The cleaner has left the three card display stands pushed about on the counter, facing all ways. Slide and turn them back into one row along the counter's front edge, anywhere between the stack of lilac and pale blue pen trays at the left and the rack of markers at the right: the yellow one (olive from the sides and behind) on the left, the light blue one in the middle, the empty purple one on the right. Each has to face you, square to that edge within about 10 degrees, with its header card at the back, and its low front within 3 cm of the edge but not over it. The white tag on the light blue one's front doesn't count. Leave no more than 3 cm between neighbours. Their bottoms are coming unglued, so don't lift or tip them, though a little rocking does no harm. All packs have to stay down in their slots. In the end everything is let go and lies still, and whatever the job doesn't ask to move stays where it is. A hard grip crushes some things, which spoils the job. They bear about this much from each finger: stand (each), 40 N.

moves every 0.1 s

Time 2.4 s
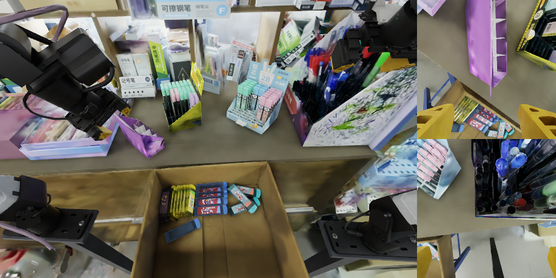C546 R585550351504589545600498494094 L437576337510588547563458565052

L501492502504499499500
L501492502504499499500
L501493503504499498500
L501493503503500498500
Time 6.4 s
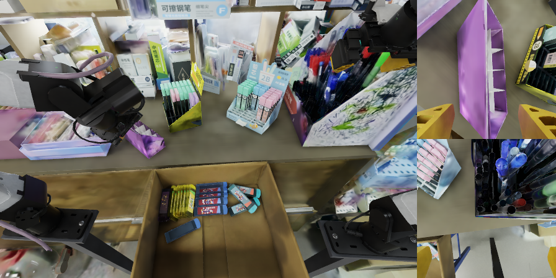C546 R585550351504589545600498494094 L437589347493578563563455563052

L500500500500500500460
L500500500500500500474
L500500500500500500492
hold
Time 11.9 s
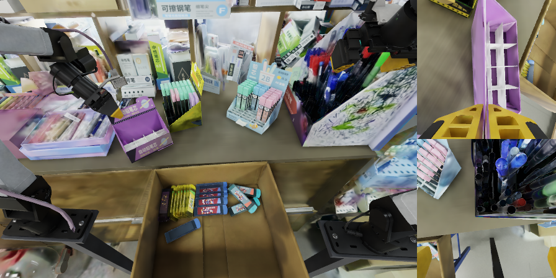C546 R585550351504589545600498494094 L426590363562578488545452425002

L502495502
L501497501
L501498500
L500498500
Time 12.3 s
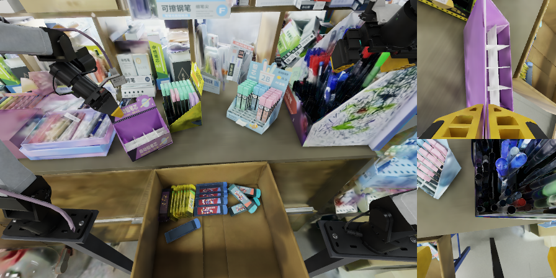C546 R585550351504589545600498494094 L427590363563577488545452425002

hold
hold
hold
hold
hold
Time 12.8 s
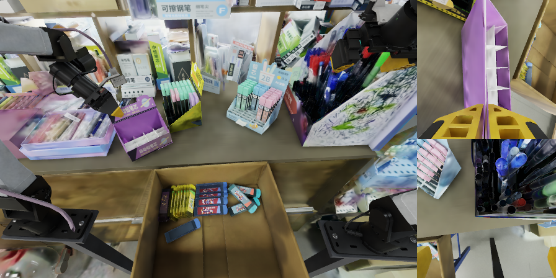C546 R585550351504589545600498494094 L427590363563576488545451425002

R494502502499498501460 L502497494
R489504504498496501460 L503495489501498500500
R478506507498493502475 L505495487
R467507507498490502493 L505497485
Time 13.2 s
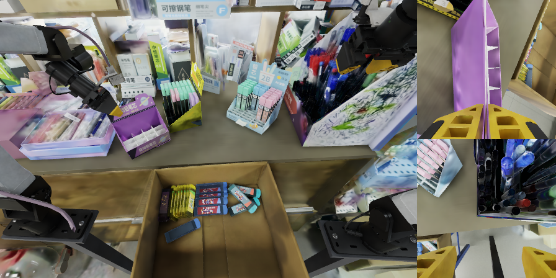C546 R582552352503590543600498497051 L426588362564577492546453424002

R450508509499485502500 L505501488498499501540
R438510511500482502500 L505503489497500501540
R430513511500481501500 L503504491497501501529
R427516510500482501500 L501504492498501500510
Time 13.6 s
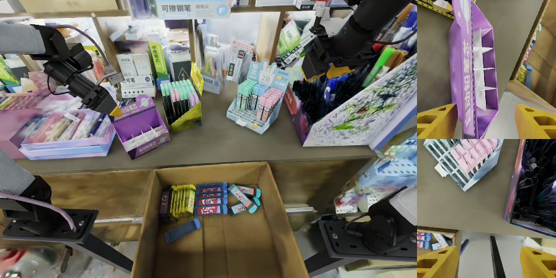C546 R562557355494591540598498520049 L427587361564577492547453425048

R425516510501483501500 L498502492499500500505
R424515510503484501500 L495501493499500499500
R423514510505486501500 L489489494502498494500
R423513510507488502500 L483477496506497490500
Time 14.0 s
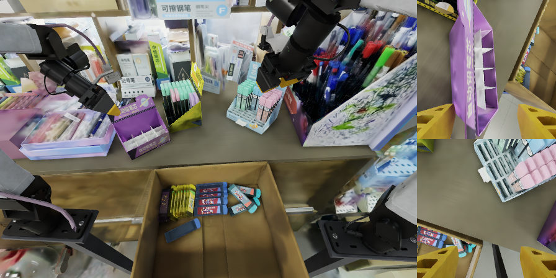C546 R536565358486591538592498540049 L424585362567574494547452426051

R424513510508490502500 L469466496509492490500
R425514510509492503500 L459460497510488491500
R424514510511493504500 L451461499507480508500
R425514509511494504500 L448463500504473524500
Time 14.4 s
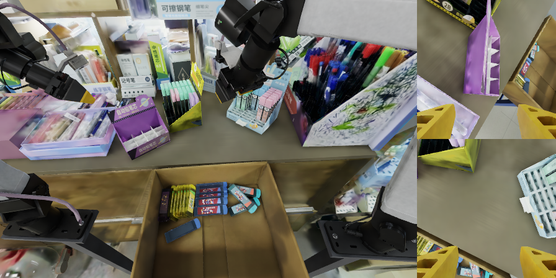C546 R510573360477587543586497552049 L410573361568572513559456432051

R425515508512496505500 L450462498501468531500
R425515509512497507500 L448463495499462532500
R426516508512498508500 L448465496499459529500
R427516507512499509500 L449466496500457526500
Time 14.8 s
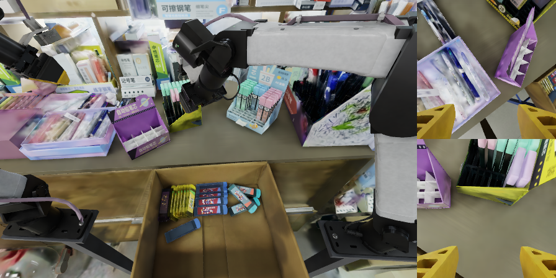C546 R484581363467579551582497557049 L397557360538586535587480454051

R433517506512500509500 L453468496502458521500
R439517504511501509500 L457470495504460518500
R453514503508502508500 L465476495504468513500
R464510503507502507500 L473481496503475510500
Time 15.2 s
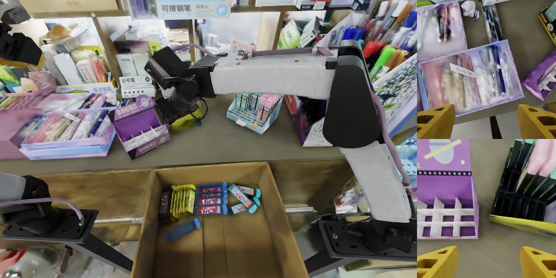C546 R466590364459572557580499559049 L387546359510586549599496486051

R481502504504502504500 L483495501499485507500
R492496504503502502500 L490506506497492505500
R496492503502502502500 L495509505496496503500
R496493502502502502500 L496509505496498503500
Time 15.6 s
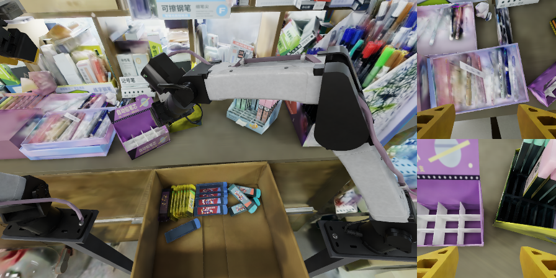C546 R463591364458570558581499559049 L385545359505587550600498493051

R496493502502502502500 L496507504497498503500
R496493502502502502500 L496506503497498503500
R496493502502502502500 L497506503497498503500
R496493502502502502500 L496506503498498503500
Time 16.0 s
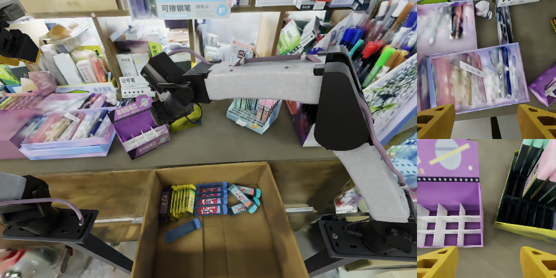C546 R463590365458570558581499559049 L385545359504587549600499493051

R497495501 L497504502498498503500
R498499500 L497503501
R498501499 L499503501
R497501498 L499502500
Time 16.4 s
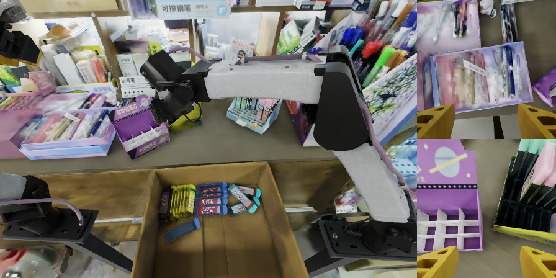C546 R463589365459569560582499558049 L384546360502588548600501495051

R498501498
hold
hold
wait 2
R501503504
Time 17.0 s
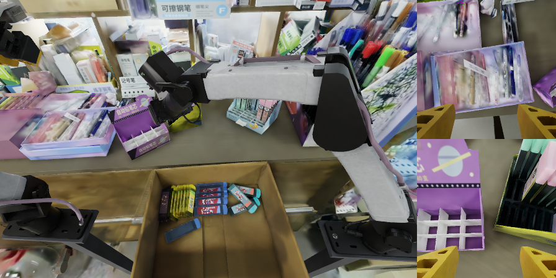C546 R462589365458568560582499558049 L384546360501588548600501495051

R502506508500499500500
R499513515499497499500
R496522520499495498500
R492527524499494497500
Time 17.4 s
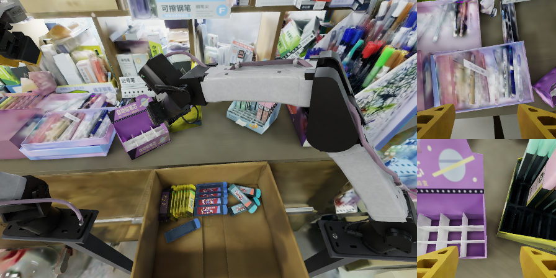C546 R460591366457567560581500559049 L384546360501588547600501495051

R491526526499494498500
R492523523500496500500
R493522518500497500500
R496520513
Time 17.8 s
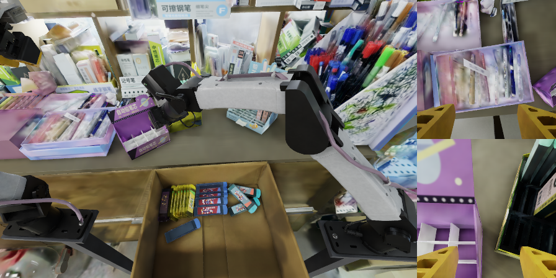C546 R457601373456568559580499561049 L384546360501588547600501495051

R498519511
R497511504
R496505499
R497501499
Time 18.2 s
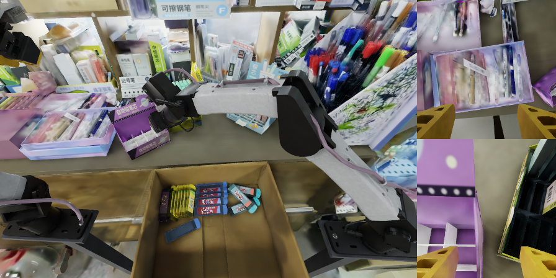C546 R456606373456569558579498561049 L384546360501588547600501495051

hold
hold
hold
hold
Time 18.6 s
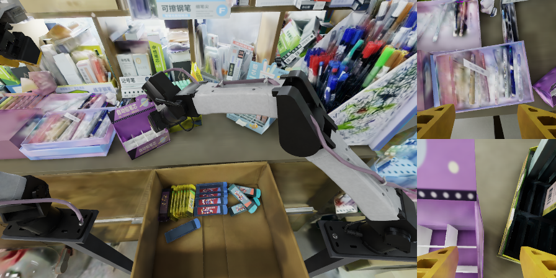C546 R456605374456568558579499561049 L384546360501588547600501495051

hold
hold
hold
hold
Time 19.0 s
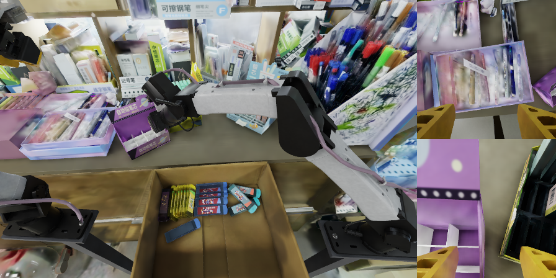C546 R455606373456569558579499562049 L384546360501588547600501495051

hold
hold
R500501500500500500460
R500500500500500500460
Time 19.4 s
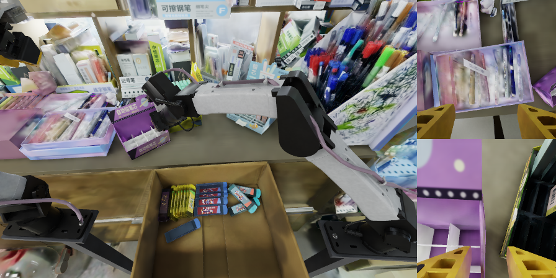C546 R455606373455569557578499562018 L384546360501588547600501495051

R500500500500500500479
hold
hold
hold
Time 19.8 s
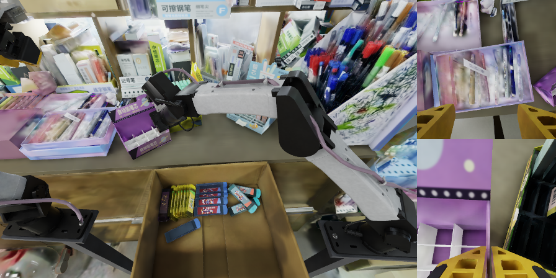C546 R455606373455569557578499562002 L384546360501588547600501495051

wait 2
R502500495501502500500
R503499490501504500500
R509500487501509500500
R514500481500512499500
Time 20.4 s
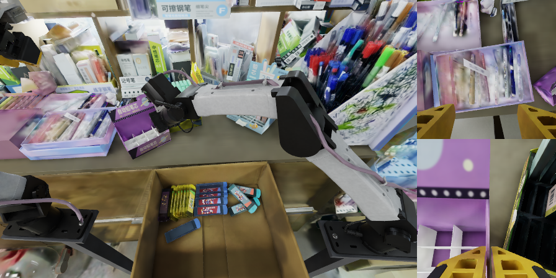C546 R455605373456567560581499559002 L384546360501588547600501495051

R521500474499516499500
R525500468499519499500
R529499466499521499500
R531498466499522499500
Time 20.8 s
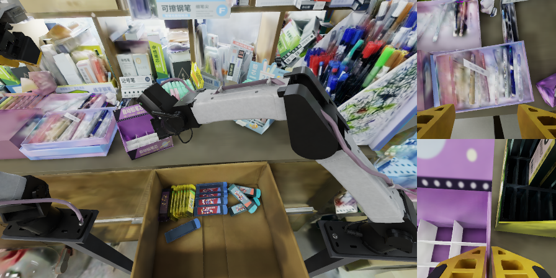C546 R460606367466567566589499546003 L384546360501588547600501495051

R534497470500521500500
R536496474501520501500
R541494482501518501500
R545494488501516501500
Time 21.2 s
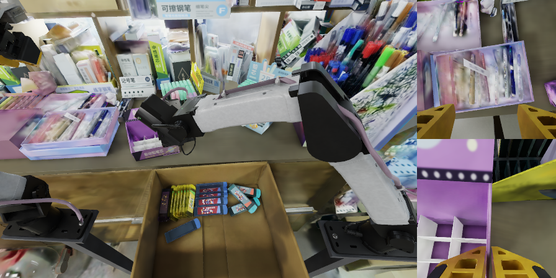C546 R469606359479567571596499529003 L384546360501588547600501495051

R550494495501513501500
R552494499501511500500
R551493499501509500500
R551492500501507500500
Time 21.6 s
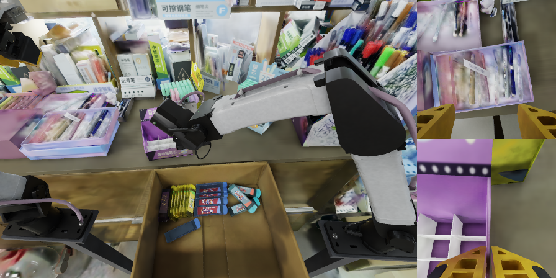C546 R483607356485567572598499521002 L384546360501588547600501495051

R552493500501506499500
R552493499500505499500
R551493499500504499500
R550494499500503499500
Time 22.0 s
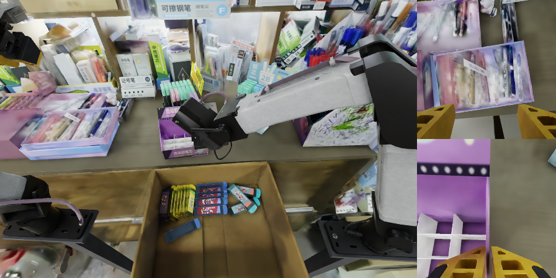C546 R495606356488567573599499517002 L384546360501588547600501495051

R550495498
R550495498
R550495497500501499500
R549495498
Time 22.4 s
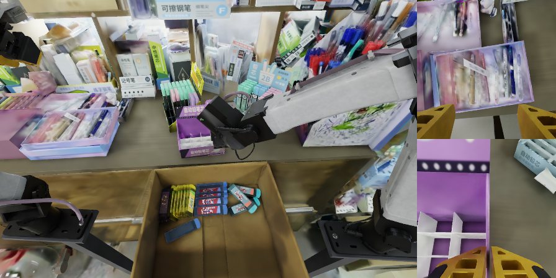C546 R510606356490568573599499515002 L384546360501588547600501495051

R549495497
R549495497500501499500
R549496497
R547496497
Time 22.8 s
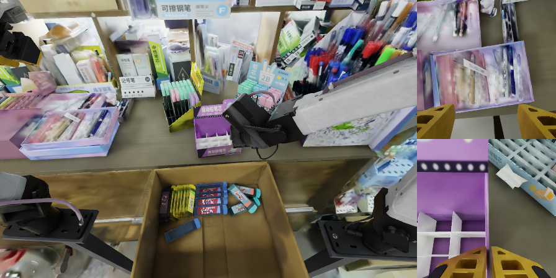C546 R523606356491568573599499513002 L384546360501588547600501495051

R547497496
R547498495
R547499495
R546500495499499499500
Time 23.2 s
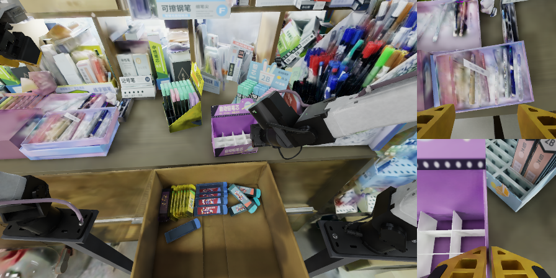C546 R539605356492568573599499512002 L384546360501588547600501495051

R545500494
R544501494
R542502494500499499500
R541503493
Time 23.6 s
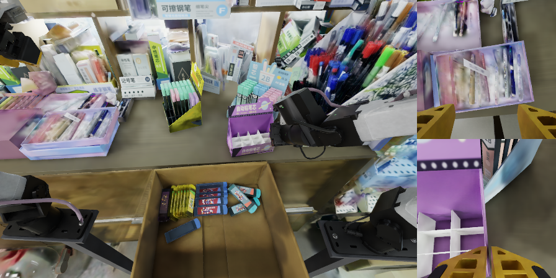C546 R553605356494568573599499510002 L384546360501588547600501495051

R535503493499499499500
R530502493500499500500
R521502494
R517503493500499501500
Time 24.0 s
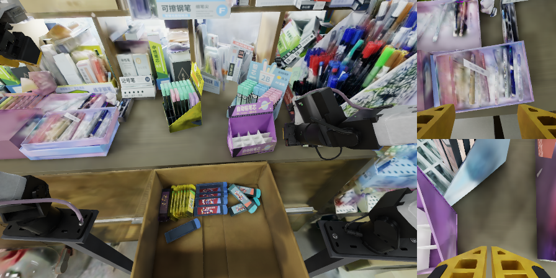C546 R562605356495568573600498509002 L384546360501588547600501495051

R508502497
R503500501
hold
hold
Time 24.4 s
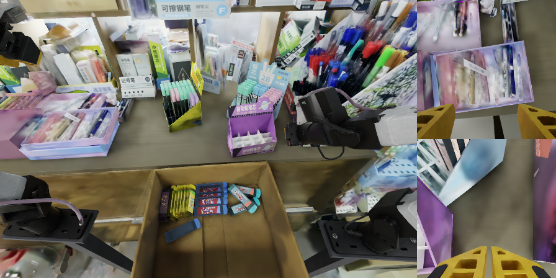C546 R563605356495568573600498509002 L384546360501588547600501495051

hold
R501498499
R500498499
R500498499
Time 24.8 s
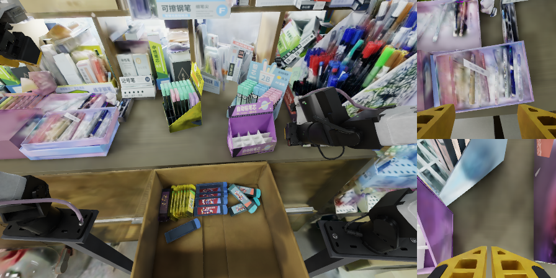C546 R563606357494568573600498510002 L384546360501588547600501495051

R501498499
hold
hold
R501502498
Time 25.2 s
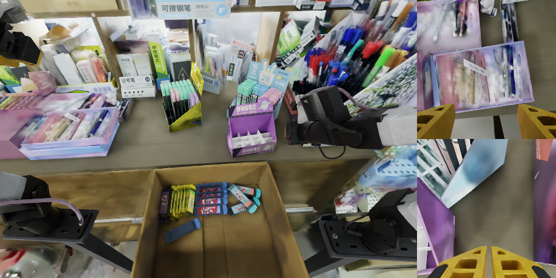C546 R563604357493568573600499510002 L384546360501588547600501495051

R501503498
R501503498
R501503498
R501502499
hold
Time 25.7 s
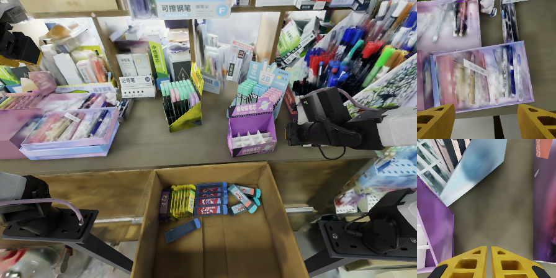C546 R563605356493568573600499510002 L384546360501588547600501495051

hold
hold
R497493501500501500515
R494486501501501500515
R492477498501499500527
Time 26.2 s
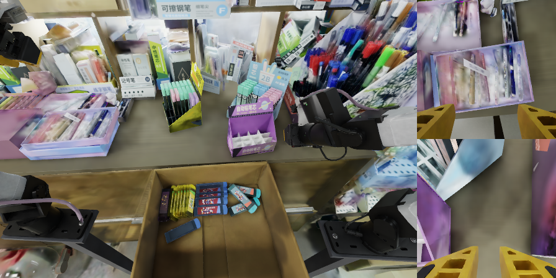C546 R564606355495570571599498510021 L384546360501588547600501495051

R490466499503498502520
R483461502504495503522
R477462505504492502513
R469472511503491502506
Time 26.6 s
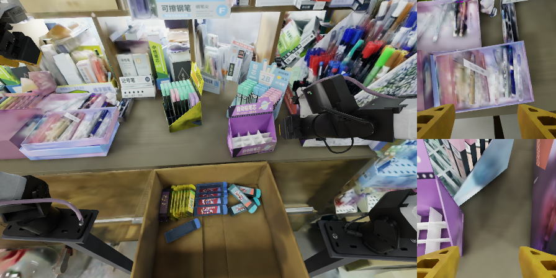C546 R562598354492569572599498513047 L384546360501588547600501495051

R465480515503490502500
R470499516500493501500
R476513516499496500500
R485524513498497499500
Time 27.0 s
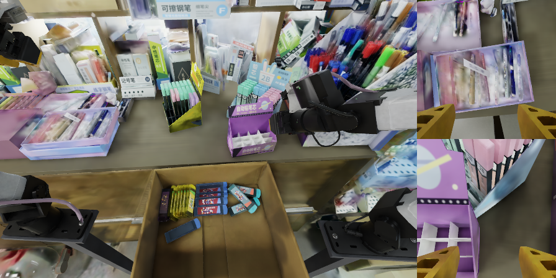C546 R554598360487568572598500519047 L384546360501588547600501495051

R491528510498498498500
R496528504497498497500
R500529500495499496500
R499515499498499498500
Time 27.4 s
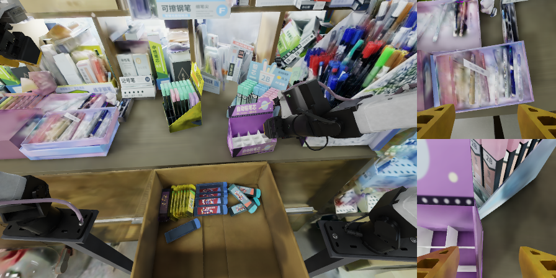C546 R552604362486568572598499520047 L384546360501588547600501495051

R498503500500499500500
R499500500
hold
hold
hold
